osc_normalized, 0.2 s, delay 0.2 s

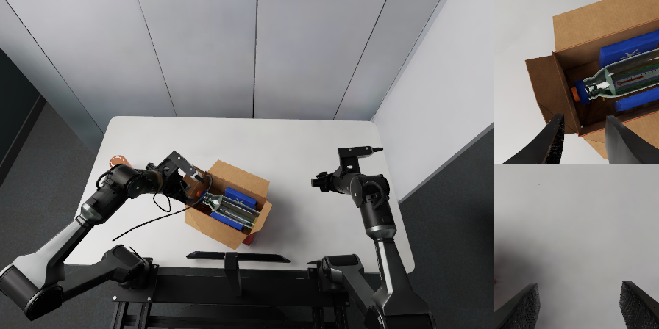R 228 -290 263, 55 3 -83, 7 -100 1, 60. L 208 153 256, 41 -31 -86, -63 -77 -2, 29. Camera -158 -40 978, 51 1 -86, 2 -100 0

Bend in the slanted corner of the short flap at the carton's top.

[0.000, 0.000, 0.000, 0.000, 0.000, 0.000, -0.28, -0.001, -0.003, -0.001, 0.000, 0.000, 0.000, 0.38]
